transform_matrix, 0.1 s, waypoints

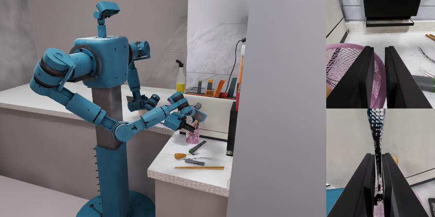R 480 161 186, -2 93 -37, 91 -14 -39, 6. L 469 120 96, 95 -10 -29, -10 -99 1, 9. Camera 746 -1150 695, -32 88 -34, 94 34 0
right matrix: 0.413 0.911 -0.018 0.480 0.344 -0.138 0.929 0.161 0.843 -0.389 -0.371 0.186; gripper: 0.006
left matrix: 0.291 -0.103 0.951 0.469 -0.018 -0.995 -0.102 0.120 0.956 0.013 -0.292 0.096; gripper: 0.009

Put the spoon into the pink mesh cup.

right matrix: 0.411 0.911 -0.020 0.479 0.346 -0.135 0.929 0.162 0.844 -0.388 -0.371 0.185; gripper: 0.001
left matrix: 0.294 -0.103 0.950 0.470 -0.018 -0.995 -0.102 0.121 0.956 0.013 -0.294 0.095; gripper: 0.006
